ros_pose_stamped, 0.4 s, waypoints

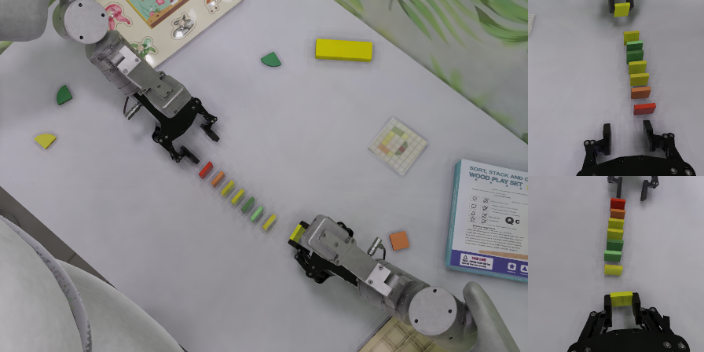R 300 -61 44, -3 77 -63, 99 11 10, 24. L 315 156 22, -1 -78 -63, -100 2 0, 40. Camera 166 -95 1004, 17 14 -98, 63 -77 0
right_pose: {position: {x: 0.3005, y: -0.0613, z: 0.0442}, orientation: {x: -0.586, y: -0.687, z: -0.317, w: 0.289}}
right_gripper: {position: 0.0240}
left_pose: {position: {x: 0.3150, y: 0.1558, z: 0.0225}, orientation: {x: 0.633, y: -0.643, z: 0.303, w: 0.307}}
left_gripper: {position: 0.0396}

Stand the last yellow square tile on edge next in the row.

right_pose: {position: {x: 0.2899, y: -0.0566, z: 0.0340}, orientation: {x: -0.593, y: -0.644, z: -0.350, w: 0.333}}
right_gripper: {position: 0.0171}
left_pose: {position: {x: 0.3151, y: 0.1555, z: 0.0227}, orientation: {x: 0.633, y: -0.643, z: 0.303, w: 0.306}}
